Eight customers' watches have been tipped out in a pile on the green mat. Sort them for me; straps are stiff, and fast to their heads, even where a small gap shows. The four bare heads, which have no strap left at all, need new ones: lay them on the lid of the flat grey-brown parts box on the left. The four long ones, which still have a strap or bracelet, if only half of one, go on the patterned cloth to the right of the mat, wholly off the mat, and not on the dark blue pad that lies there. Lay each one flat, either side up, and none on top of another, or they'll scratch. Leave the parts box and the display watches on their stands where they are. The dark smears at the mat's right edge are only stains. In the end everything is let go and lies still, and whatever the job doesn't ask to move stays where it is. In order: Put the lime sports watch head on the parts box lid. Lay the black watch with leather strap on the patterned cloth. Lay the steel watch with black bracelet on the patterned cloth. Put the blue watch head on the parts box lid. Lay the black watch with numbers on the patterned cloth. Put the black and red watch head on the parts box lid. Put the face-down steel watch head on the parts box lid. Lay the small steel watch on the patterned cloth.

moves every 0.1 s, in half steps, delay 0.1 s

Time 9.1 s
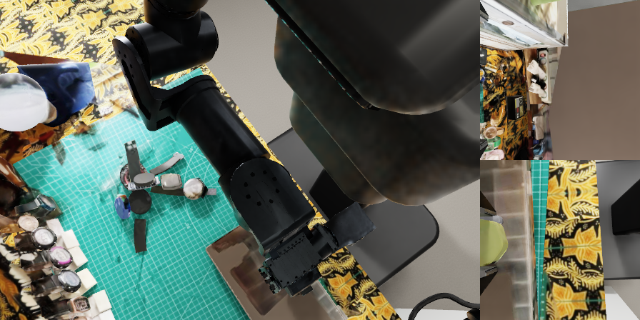C572 R519691262500600499552499415051e477627337 L511629212413523456455502589107e629590276

R504516500e490496487
R499516497
R502510496
R503504499502498501514
R503500499500498500512
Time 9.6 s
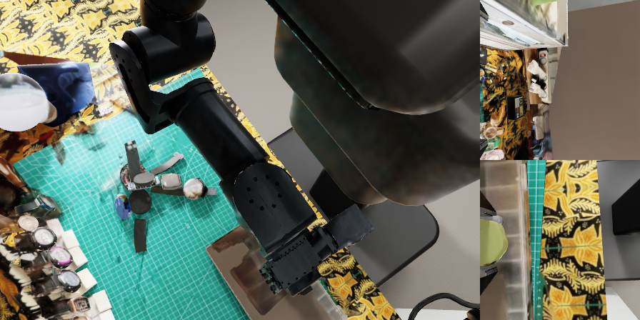C572 R520694262500600499552500415051e476626336 L511629212413523456455502589107e629590276

R501502498500498500510
hold
hold
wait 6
R497472503
R493446506
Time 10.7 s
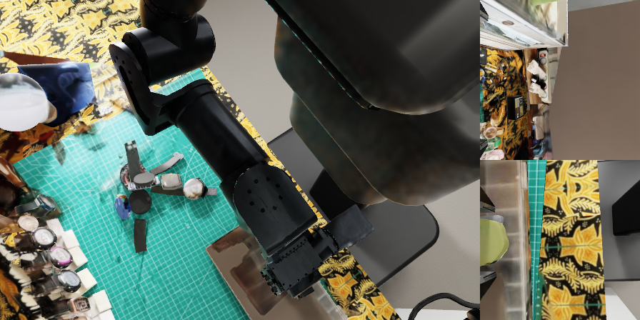C572 R520694262499600500553500415061e476626336 L511629212413523456455502589107e629590276

R475438513498502499481
R457444523498502499481
R442468533500502500487
R435484539e441474540
R432494540501504503500e443470540
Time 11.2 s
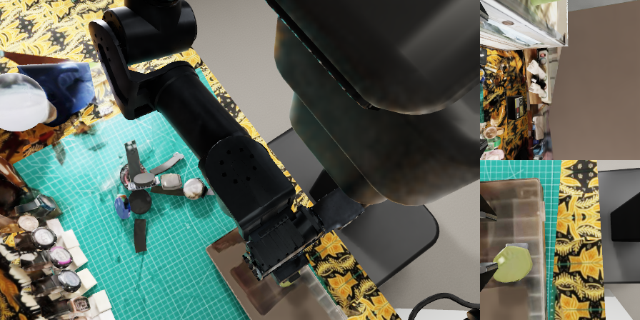C572 R512682268501600499553499415043e468623342 L511629212413523456455502589107e629590276

R430494539
R434496541
R435498539
R433498538499504502500
R432496540
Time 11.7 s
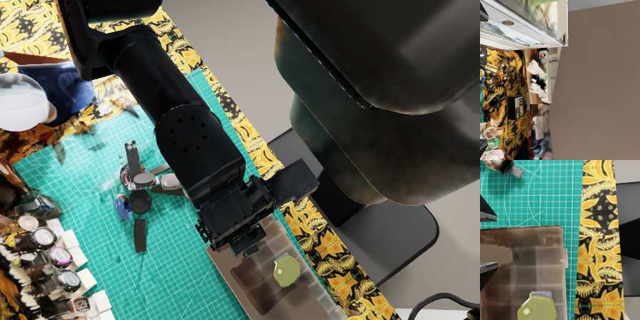C572 R497682278500600500552500415043e457616353 L511629212413523456455502589107e629590276

R434496541
R434496541
R434496541500504500500
R432496540
R432496540
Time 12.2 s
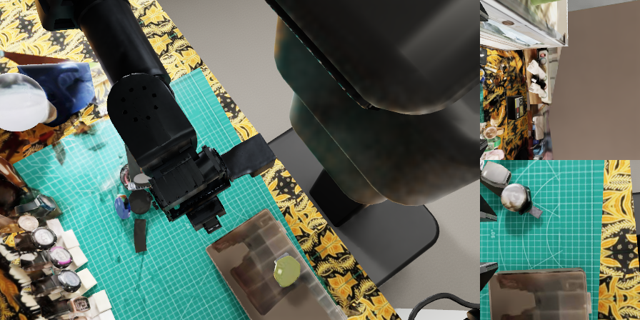C572 R482682288501600500550499414043e450607365 L511629212413523456455502589107e629590276

R431496542
R432496540501504503500
R432496540
R436496537
R443498534
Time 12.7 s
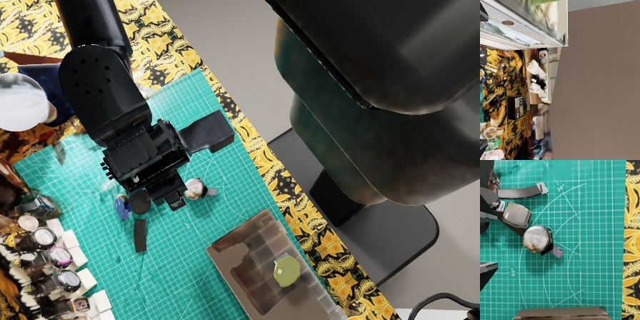C572 R467681297501600500549499413043e446598375 L511629212413523456455502589107e629590276

R453498527
R462498522
R468498519499504502500
R474498515
R479498513
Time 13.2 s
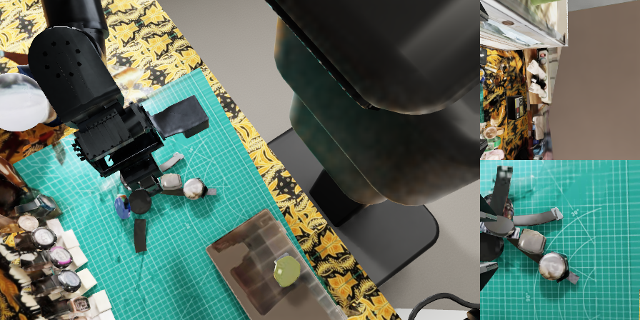C572 R458681303500600499548499412043e445592379 L511629212413523456455502589107e629590276

R483498510
R483498510
R486500507
R486500507
R486498507
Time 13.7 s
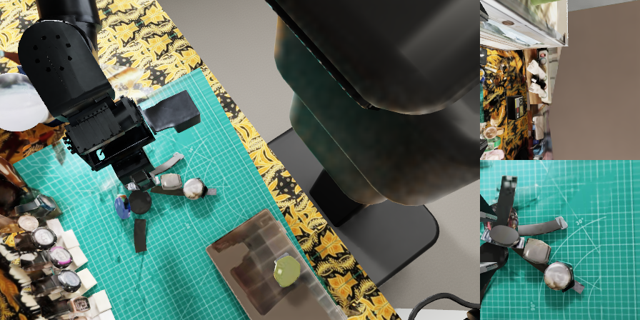C572 R455681305500600499548499412043e445590381 L511629212413523456455502589107e629590276

R486498507
R491498505
R495498502
hold
hold
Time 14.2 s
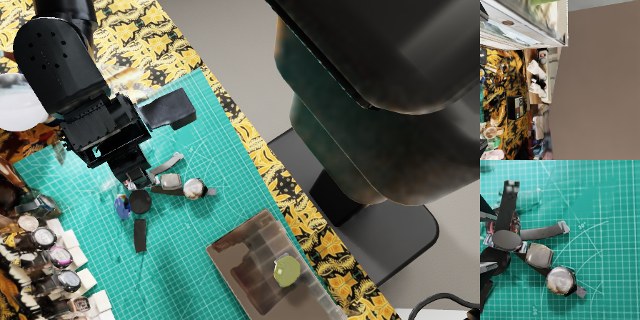C572 R454681306500600499548499412043e445589382 L511629212413523456455502589107e629590276

hold
R494520504487500494500
R492542508473500486500
R490558518482502490500
R493562516493502495500
R505552504
R506540501
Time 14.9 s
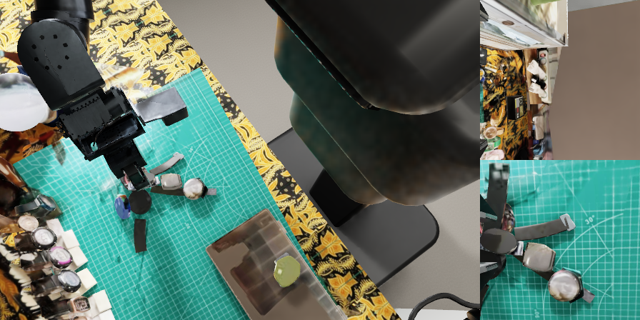C572 R452691306507599485547483413043e446589384 L511629212413523456455502589107e629590276

R507522499500500500460
R504510500500500500460
R504502500500500500470
R504502500500500500478
R504502500500500500478
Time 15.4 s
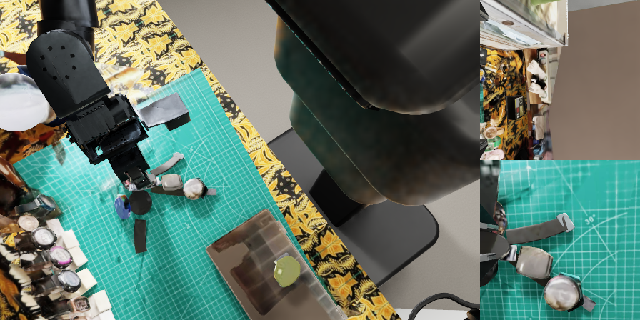C572 R452695306507599485547483413024e446591383 L511629212413523456455502589107e629590276

R504502500500500500478
R504478502
R504456502
R497430512
R493416521
R491446516
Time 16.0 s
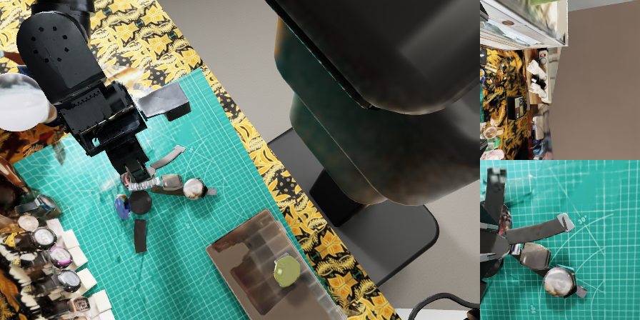C572 R453685308508599485547483413024e446587386 L511629212413523456455502589107e629590276

R491480505
hold
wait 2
R490498528503502497490
R479498557509506495490
R470500563511508496490
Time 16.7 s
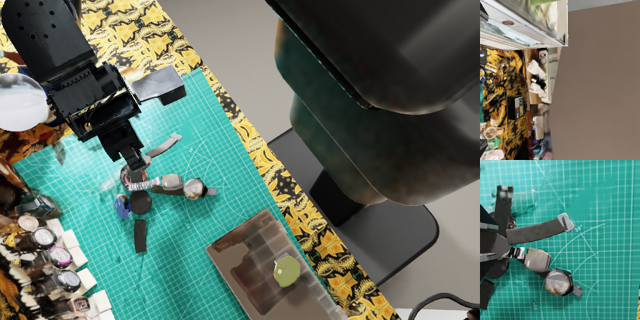C572 R452681312509599486546484413024e447581390 L511629212413523456455502589107e629590276

R470500563510508498490
R470500568510510498490
R469502571511510496490
R470506572511510496490
R469508571512510497490
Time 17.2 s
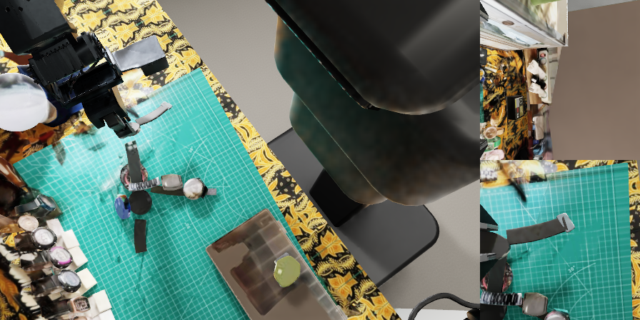C572 R445681329512599494539490409024e448574395 L511629212413523456455502589107e629590276

R471510570513508495490
R472518569511508496490
R472524569511510496490
R476526568511510494490
R477530566511510494490
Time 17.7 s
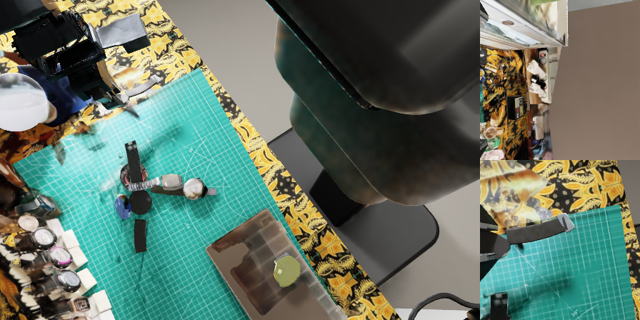C572 R438684346516599502532497405024e449572397 L511629212413523456455502589107e629590276

R479534563511508496490
R483532558511506496490
R490522537508504497490
R494526524
R496530518503502499490
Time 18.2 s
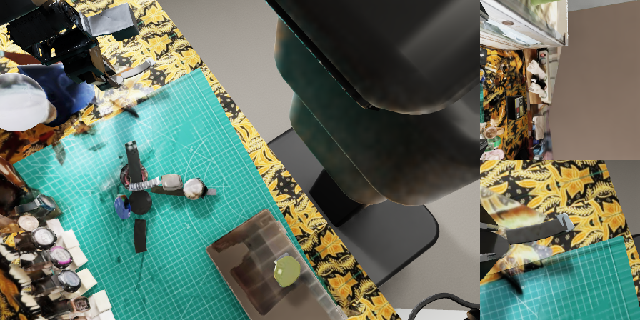C572 R433691358519598508527503404024e449574395 L511629212413523456455502589107e629590276

R497530521
R498526514
R501518512
R503516508
R502518505
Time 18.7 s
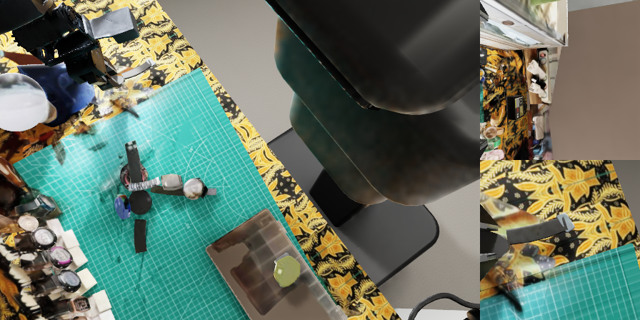C572 R432696361519598509526504403024e448577394 L511629212413523456455502589107e629590276

R503518503
R503518503
R503518503
R503512503
R504506502501502498514
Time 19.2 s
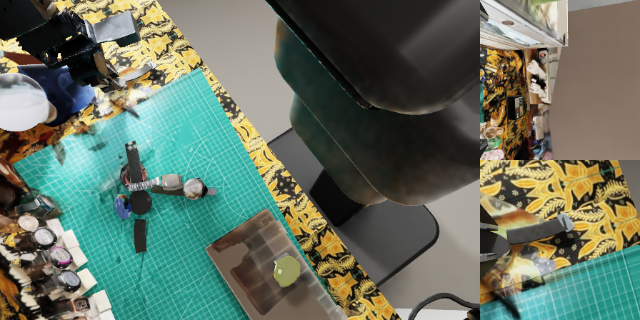C572 R433700362520598509526504403024e448580392 L511629212413523456455502589107e629590276

R501504503501502498512e504510500
R501504503501500498510
R503504503
R504504502
hold
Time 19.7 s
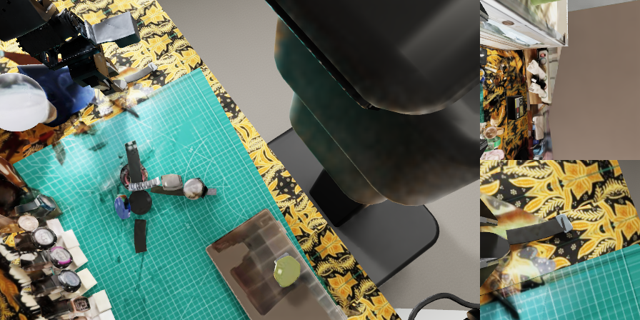C572 R433700362521597509525504403035e448580393 L511629212413523456455502589107e629590276

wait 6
R501472498
R504444495
R511436474497500503515
R520442459496500505515
R533464445493502506510
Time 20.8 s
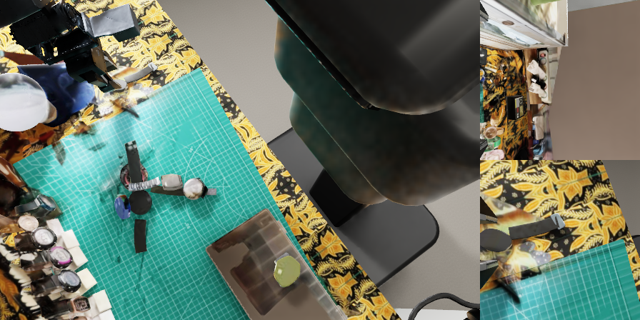C572 R435691359520598509525504403043e449575396 L511629212413523456455502589107e629590276

R537484440491502505500
R544492439492502503500
R544494439491502505500
R547496438491502505500
R546498440492500503500
